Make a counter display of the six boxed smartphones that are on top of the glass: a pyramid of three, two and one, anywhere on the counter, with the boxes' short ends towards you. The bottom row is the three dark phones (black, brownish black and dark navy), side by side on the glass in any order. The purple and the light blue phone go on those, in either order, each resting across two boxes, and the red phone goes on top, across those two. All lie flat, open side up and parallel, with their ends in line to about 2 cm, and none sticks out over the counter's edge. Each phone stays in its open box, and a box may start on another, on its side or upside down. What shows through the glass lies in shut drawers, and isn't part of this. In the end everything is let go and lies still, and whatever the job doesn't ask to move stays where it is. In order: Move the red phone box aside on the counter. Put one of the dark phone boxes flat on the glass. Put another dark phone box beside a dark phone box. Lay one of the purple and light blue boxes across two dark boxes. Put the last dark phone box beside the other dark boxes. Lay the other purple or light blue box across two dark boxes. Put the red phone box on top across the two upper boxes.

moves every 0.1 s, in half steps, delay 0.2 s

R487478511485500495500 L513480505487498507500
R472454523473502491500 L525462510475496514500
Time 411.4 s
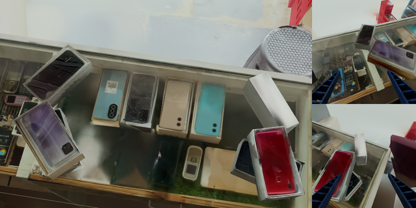C568 R594695291476559577595497532101e595687188 L390697308537558573589501454101e371687206

R462430542465494489500e577330571 L538440522468502523500e438338568
R459424552457488494500e559284593 L543436532460504524500e455290591
R476438563462484504500 L537448553463512514500
R487450570472480517500 L531460567470518501500
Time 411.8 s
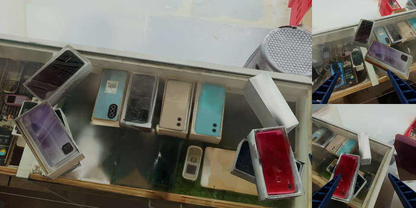C568 R586683298476578558594504535101e605661200 L397686312529578556589500455101e364661218

R491474571488486525500 L513482569483518490500
R497494571503492526500 L498500560496516484500
R504514536499498514500 L487512533497504490500
R490542537519510512500 L501526534507502485500
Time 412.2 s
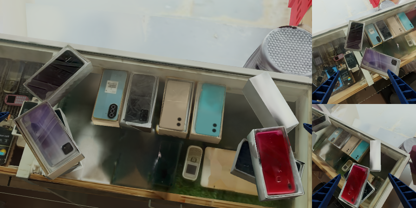C568 R581675311456576547586521547101e605633214 L403680324541581542581489442101e367631232

R453558553547512524500 L527530548521510472500
R434566541555514527500 L540548534533500471500
R439562530554518521500 L556558517545490471500
R434556525548522515500 L574554495552486473500
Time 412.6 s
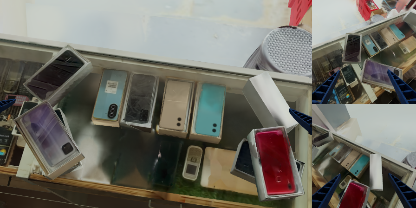C568 R575685323452554569587519546101e606642211 L407686335555566552576486437101e369630234

R434562523541526512500e499552486 L575546489550480475500
R437546512521526506500 L574540495539474484500
R444532507502528502500 L569542505527470491500
R458506504491522491500 L550528515508476503500
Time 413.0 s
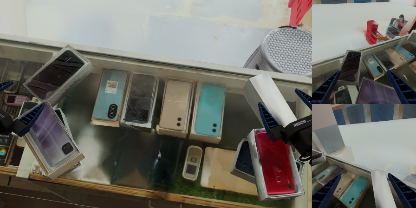C568 R565694329462527589592514535101e608656205 L419695335554536576583494444101e362648224

R472496501481520490500e490448543 L530518523489480511500
R480480500479516490500e493460527 L511500529485484516500
R481480496477512490500 L507496525483486514500
R486482485473510491500 L505492528481490512500
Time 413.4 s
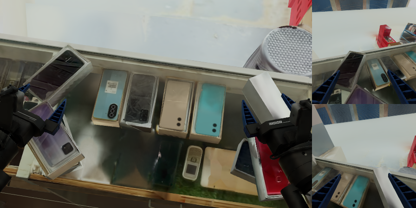C568 R558696330479536591598513518101e607643216 L427702339537537585592499461101e364645233

R490486479471508491500 L505494528481492510500
R500494464467506489500 L501500534479496512500
R505500453463504490500 L502506536475500514500
R520514434454502486500 L496512545473504515500
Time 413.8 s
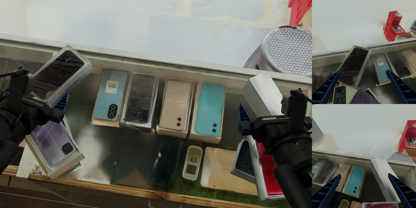C568 R557697324488559580599509509101e606638218 L426704344527554580594503466101e367644242

R528524417446498487500 L497520549471508513500
R536530412447496489500 L493530551469514513500
R540532414451496491500 L493534551467520513500
R532526437465498493500 L491538549467520513500
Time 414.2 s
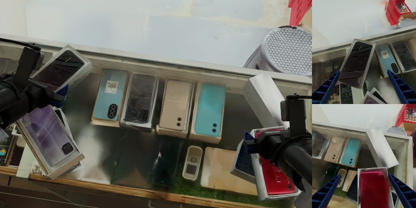C568 R561702308493583555600503508101e605636219 L425709352524571566591506460101e372647253

R520516460480498496500 L493540547469522511500
R508510481490498497500 L496534539475520507500
R504504496 L497528532480516504500
L498520524486512503500
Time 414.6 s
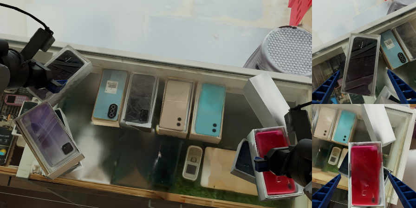C568 R567707296497594535600500510101e605636219 L422718361525587543582504443101e386654270

L502514518488510503500
L501506510494506501500
L504498504
hold
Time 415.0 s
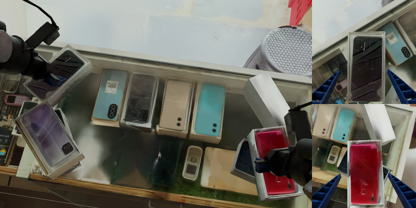C568 R567707296497594534599500510101e605636219 L421722365526591531576500435101e401657280

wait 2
R500516502
R500534504500498500500
R498540498
R498536496
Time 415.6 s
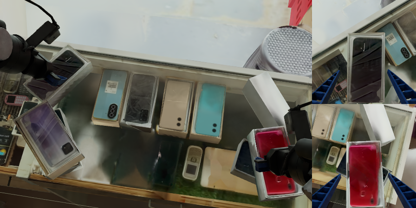C568 R567709297497594534600499510101e605637220 L421722365526591531576500435101e402656280

R498532496
R498528496
R498518496500500502466
R498508498500500502466
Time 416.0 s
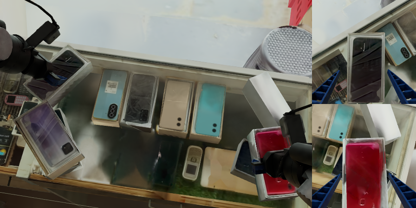C568 R567716297497594534599499511101e605639221 L421722365526591531576500435101e402656280

R502502498498500500481
R502502498498500500484
R493486489500500500484
R482470480500500500484
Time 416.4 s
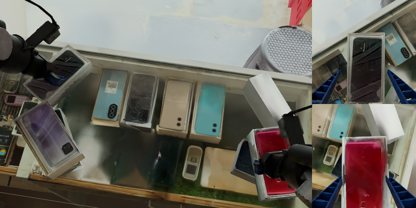C568 R567717297496594534599500511084e605639220 L421722365526591531576500435101e402656280

R485444491
R492428505
R489438531504502498490
R479458548
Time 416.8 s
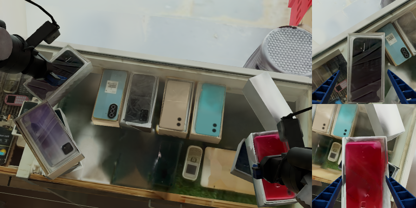C568 R564711293496595532599501510084e605638221 L421722365526591531576500435101e402656280

R453484577502504504490
R447500596502508502490
R434510607500508502490
R432510609498508502490
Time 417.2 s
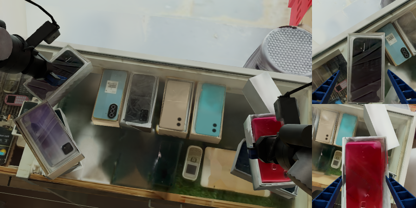C568 R559706307500595532600499505084e600647237 L421722365526591531576500435101e402656280

R433510611498508502490
R435510611500510502490
R438524605500510502490
R441536598500508500490
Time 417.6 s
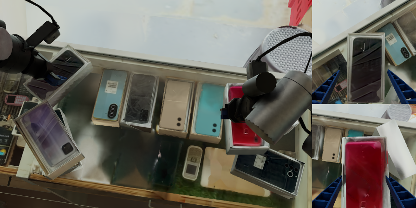C568 R548709327501595531600499498084e587656257 L421722365526591531576500435101e402656280

R457560571
R470576543500502502490
R490568519
R496548504
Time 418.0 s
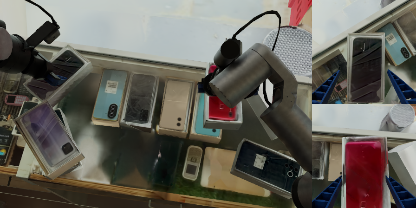C568 R538719344503595531600500493084e571660269 L421722365526591531576500435101e402656280

R498520502
R498504500
R496496502
R496496504
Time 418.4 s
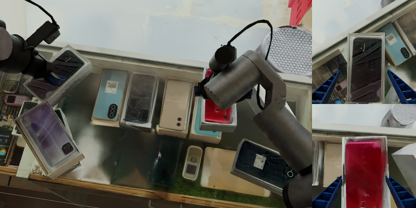C568 R538728345503595530600500492084e569665270 L421722365526591531576500435101e402656280

R498496504
R498496504
R498496502
R498496502
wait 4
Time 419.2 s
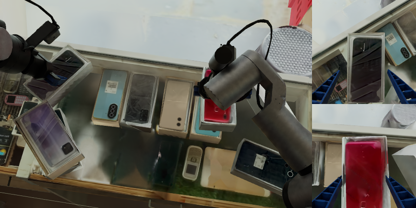C568 R537728345502595531600500493084e569665270 L421722365526591531576500435101e403657281

R500506500 L508516503
R500514500 L517530508500504500500
R502520498 L515540505
R500520496 L504538502
R500514496 L496534498
R500508496 L498532498
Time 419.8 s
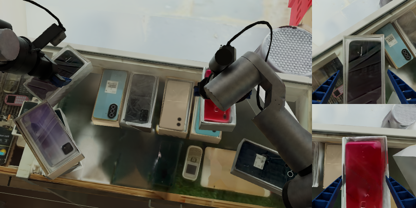C568 R537729346502595531600500492084e569665270 L424727366527591531575500434101e406659282

R500506498498500500514 L500520498500500500471
R500506498498500500508 L500512498498500500471
R498506496 L498506500498498500484
R498506496 L498504500500498502484
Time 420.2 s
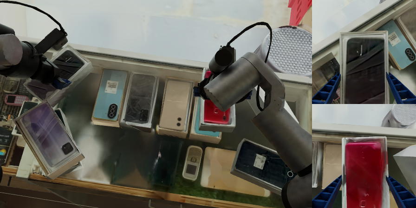C568 R538730346502595531600500492090e569666270 L424731366527591531575500434089e406661282

R498478496 L500476498500500502484
R500450496 L498446498
R504432500502498500510 L501400506
R508434495502496498510 L503374508
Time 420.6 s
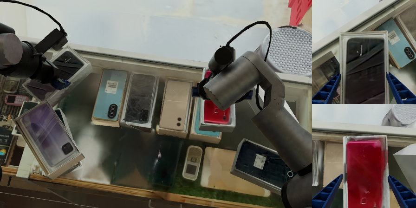C568 R537726345502595530600500493092e569664270 L423727365526592529575500434090e406658282

R520458476500482498505 L509384505504498498490
R530480459500468500500 L510404501
R550496433498454498500 L528440477502490500490
R556498418498444498500 L550464461502482500490
